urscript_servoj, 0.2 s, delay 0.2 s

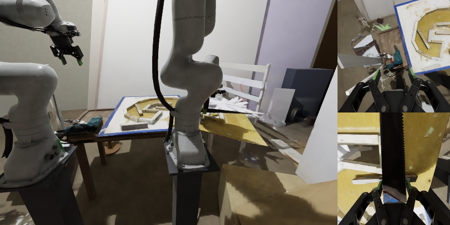R joints -44 -8 10 -165 12 159 66, 296 -511 72, 5 1 -100, -94 33 -4, 73. L joints -4 -60 -2 -161 -2 127 8, 357 274 371, 45 -4 -89, -20 -98 -6, 88. Camera -579 -153 414, 93 -12 -36, -13 -99 0
servoj([-0.7617, -0.1360, 0.1831, -2.8838, 0.2069, 2.7763, 1.1486]) # right
rq_move(42) # right
servoj([-0.0746, -1.0482, -0.0287, -2.8182, -0.0275, 2.2226, 0.1469]) # left
rq_move(0) # left

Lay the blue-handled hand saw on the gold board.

servoj([-0.5265, -0.1563, 0.0751, -2.7268, 0.5174, 2.6329, 0.5121]) # right
rq_move(162) # right
servoj([-0.4144, -0.7393, 0.0000, -2.6782, -0.0904, 2.3312, 0.5043]) # left
rq_move(16) # left
